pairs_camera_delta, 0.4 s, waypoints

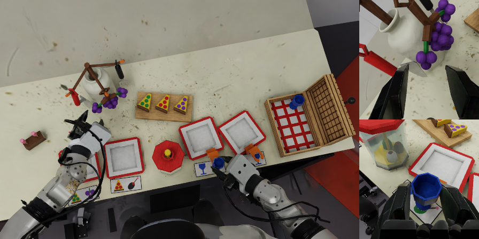R 100 113 868, -68 -37 63, 62 -75 23, 30. L -220 -4 862, 12 -75 65, 70 53 48, 39. Camera 935, 0 -29 -96

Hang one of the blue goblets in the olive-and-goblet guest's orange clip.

R: position x=+0 y=-8 z=+9 rotation rx=-0.1 ry=+0.9 rz=+0.3 grip=-5 | L: position x=+0 y=+0 z=+0 rotation rx=+0.1 ry=+0.0 rz=+0.0 grip=+3
